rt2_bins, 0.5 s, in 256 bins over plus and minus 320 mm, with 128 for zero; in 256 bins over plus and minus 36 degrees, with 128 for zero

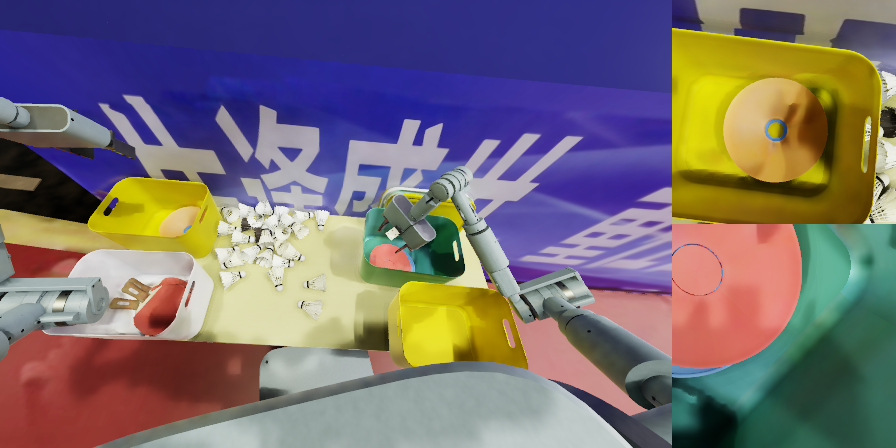R 501 -313 162, 14 8 -99, 90 41 16, 88. L 711 428 434, 51 -6 -86, -12 -99 0, 88. Base. Head -11 58. Camera 170 -13 850, 51 -15 -85, -18 -98 6

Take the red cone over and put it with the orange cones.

0 127 126 83 127 129 128 0 128 128 128 128 128 128 1 128 128 128 128 128
